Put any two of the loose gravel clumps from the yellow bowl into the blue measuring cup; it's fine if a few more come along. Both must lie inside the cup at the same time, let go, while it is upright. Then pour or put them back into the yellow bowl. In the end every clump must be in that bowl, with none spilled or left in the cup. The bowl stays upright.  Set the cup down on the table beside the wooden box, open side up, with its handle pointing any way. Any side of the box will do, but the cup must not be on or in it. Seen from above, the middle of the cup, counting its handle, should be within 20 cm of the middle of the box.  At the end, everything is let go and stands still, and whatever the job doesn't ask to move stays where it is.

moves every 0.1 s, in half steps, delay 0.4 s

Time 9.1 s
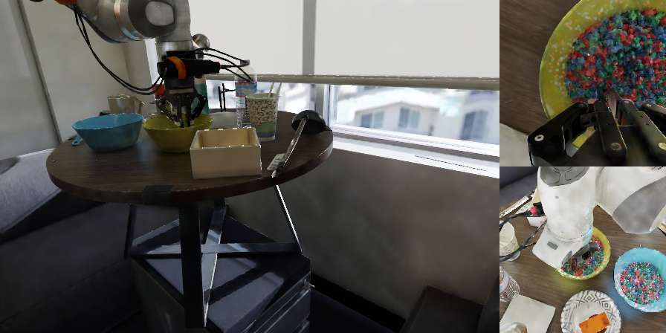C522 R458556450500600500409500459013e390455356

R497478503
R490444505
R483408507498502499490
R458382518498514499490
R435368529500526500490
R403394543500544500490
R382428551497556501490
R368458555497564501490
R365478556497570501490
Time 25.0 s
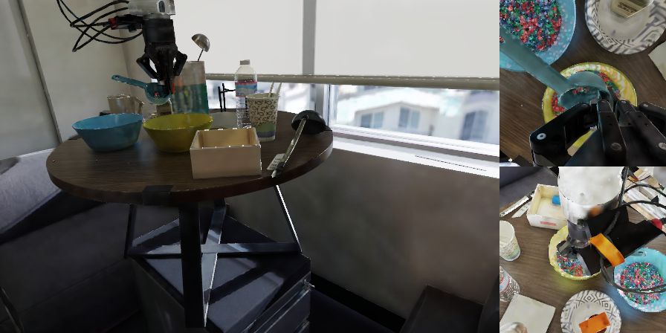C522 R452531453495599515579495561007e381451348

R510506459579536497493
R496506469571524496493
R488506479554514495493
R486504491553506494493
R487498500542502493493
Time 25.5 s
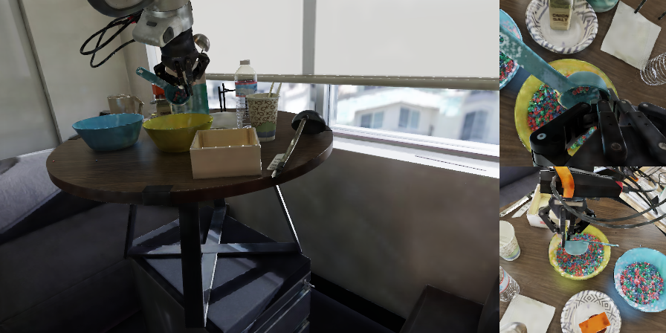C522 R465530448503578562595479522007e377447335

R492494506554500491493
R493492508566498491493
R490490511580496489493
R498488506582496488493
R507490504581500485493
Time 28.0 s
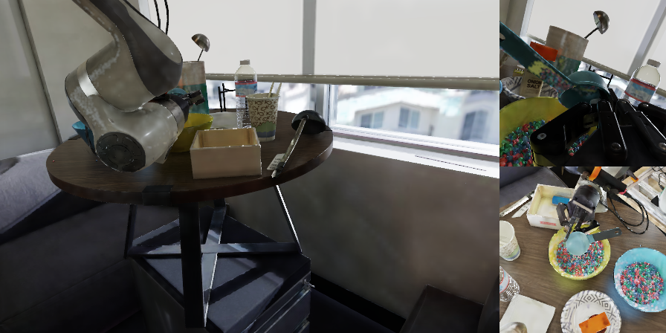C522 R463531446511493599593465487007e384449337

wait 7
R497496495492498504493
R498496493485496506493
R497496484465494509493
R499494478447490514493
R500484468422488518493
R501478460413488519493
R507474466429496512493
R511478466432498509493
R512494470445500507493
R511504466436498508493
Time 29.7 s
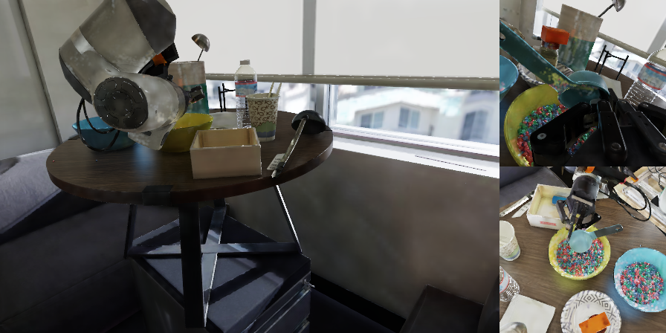C522 R462533442503521598595470504007e380447330

R515506469443502506493
R513504460432496502493
R513502468447498501493
R511502455434492501493
R510506438423486497493
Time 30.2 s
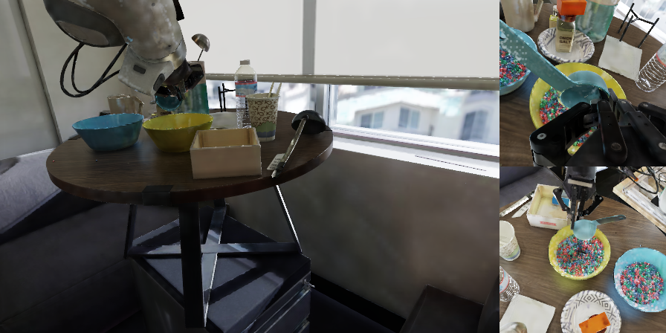C522 R461530436495559581596480520007e373447323

R511512423410480493493
R517514419406476483493
R519516418405474476493
R522516417407474469493
R522514417410474461493
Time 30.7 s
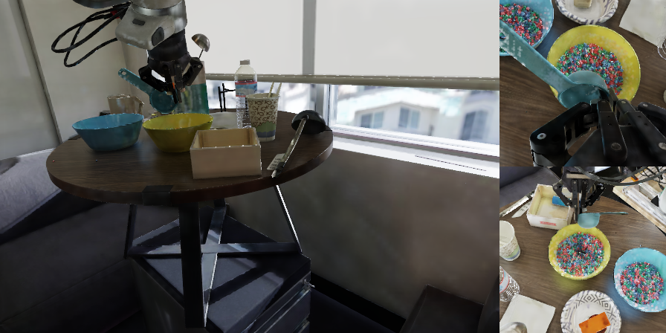C522 R459531425491589544592491537007e372446325

R522510417415472452493
R517504417419470445493
R512522428433474448493
R505542436445476450493
R501576454465484465493
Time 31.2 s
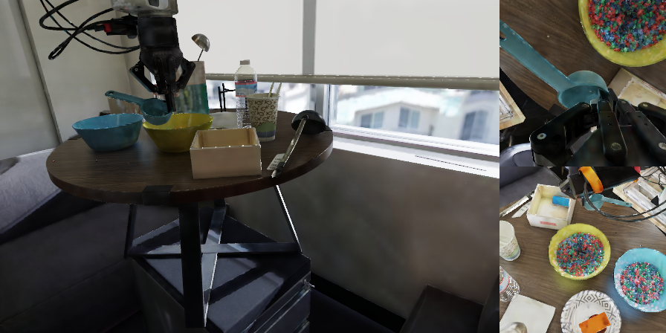C522 R460534408508599487582501557007e373446331

R498598468482490477493
R502596488494492487493
R507588498501494492493
R509568505502496494493
R512552508504498495493
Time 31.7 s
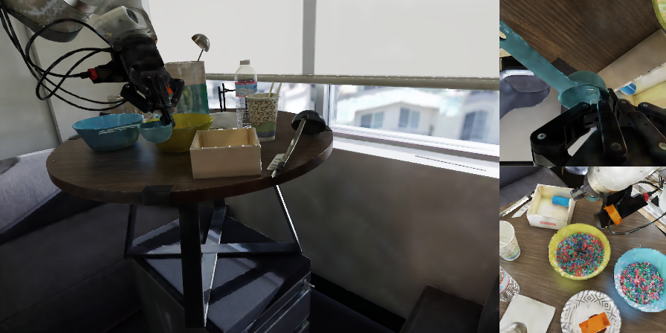C522 R461541397535584458574503567007e371447333

R514532509
R514518509504498495493
R514510509504496495493
R512506508504496495493
R512506508503496497493
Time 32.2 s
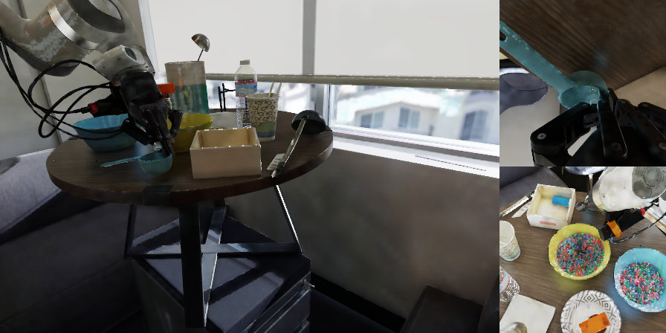C522 R460555395537582457573503568007e373447335

R512506508
R509506505
R505504504
R503504503
R499502504
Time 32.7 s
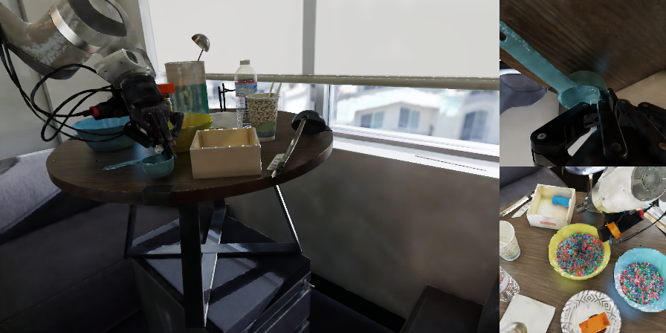C522 R461555395538582458573501569007e374447336

hold
hold
hold
hold
R500498500498500499517
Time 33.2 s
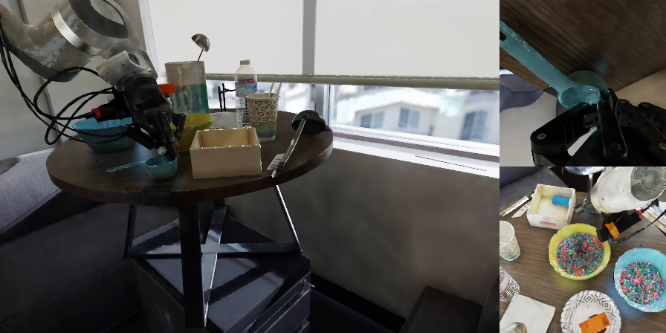C522 R462556396539582459572500569007e374447336

R500498500498502499517
R500498500498502499517
R501498498498500499506
hold
hold
hold
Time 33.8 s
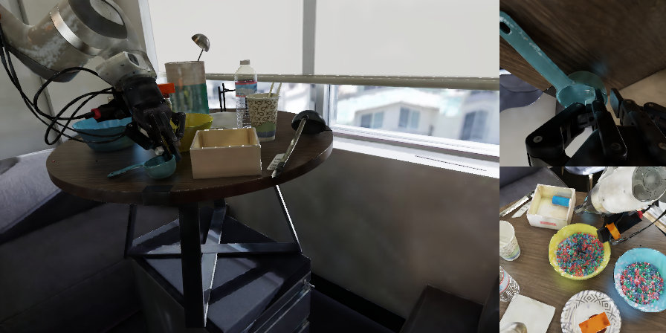C522 R462556396539582459572500569024e374447336

hold
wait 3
R500486500
R500476500
R499444502
R499418504502498501500
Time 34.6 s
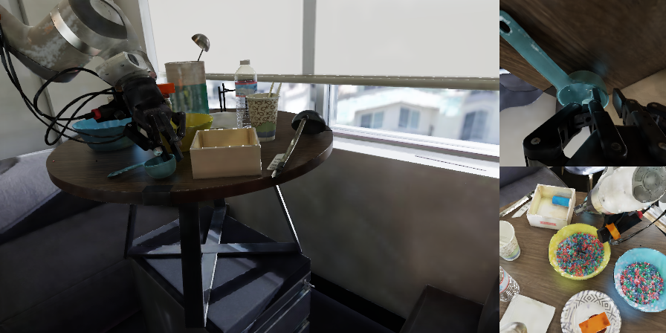C522 R462556396540582458572500569024e374447336

R494398517513486513540
R490390528521474524540
R484394541531460540540
R483398549537450548532
R484406560538442555523
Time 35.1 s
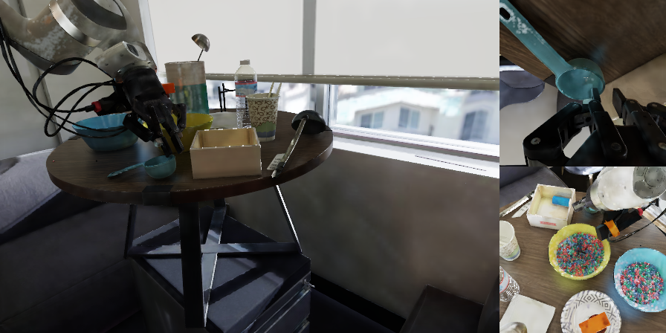C522 R463548397541581458572500569027e372447334

R490412568540438558513
R492424567533444553500
R495434559526450549500
R496452549517462537500
R500468544511470529500
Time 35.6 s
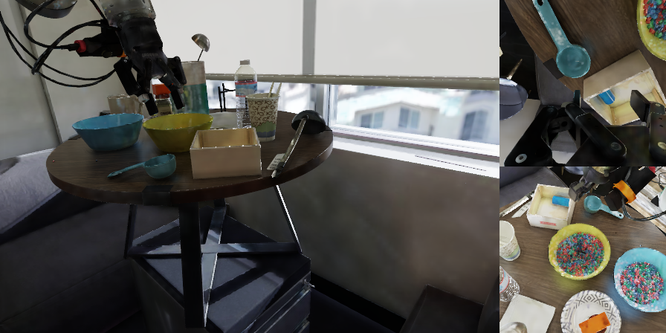C522 R461530405523596485550502586070e369446326

R501484534507482517500
R502492524504488512500
R502496518504494508500
R500496513504496506500
R501494511504496506500
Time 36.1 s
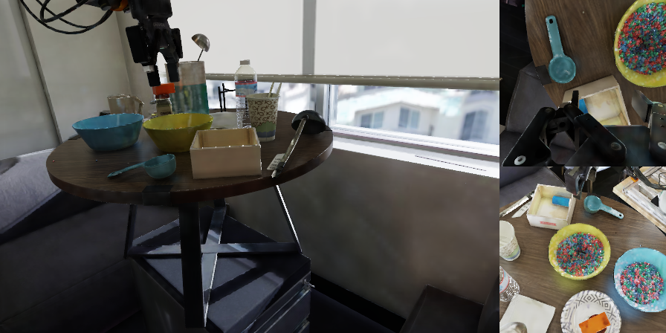C522 R459521411504600498530501595070e372446327

R499494510505496504500
R502496507
R503498505
hold
hold
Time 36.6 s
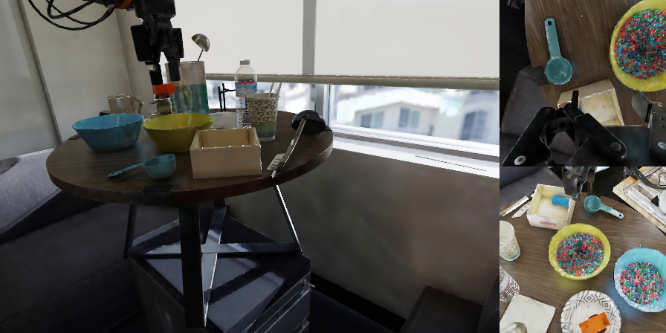C522 R460521413501600499527501596070e373446329

hold
hold
hold
hold
hold
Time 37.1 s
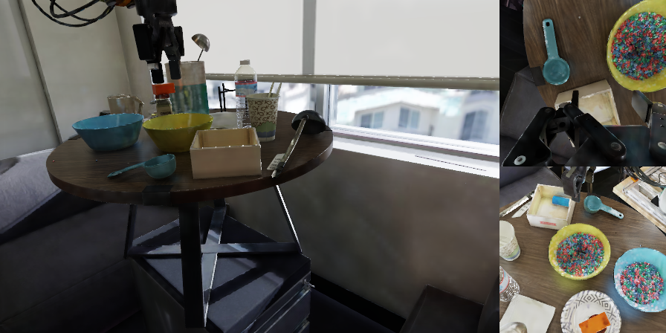C522 R460520413500600500526500596070e374447329

hold
hold
hold
hold
hold
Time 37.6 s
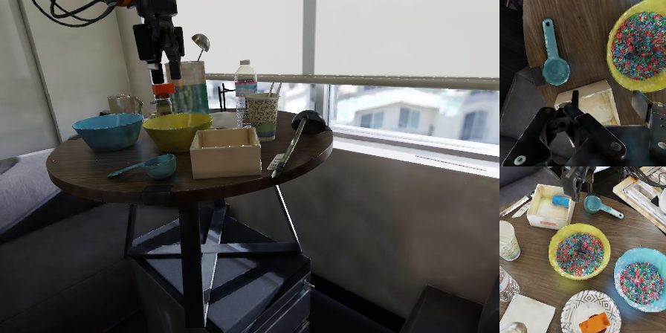C522 R460520413500600500526500596070e374447329

hold
hold
hold
hold
hold
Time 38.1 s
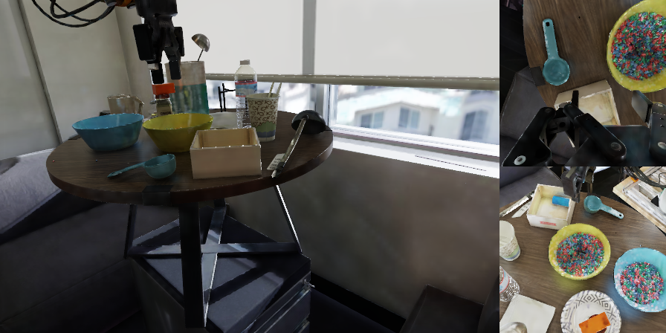C522 R460520413500600500526500596070e374447329

done
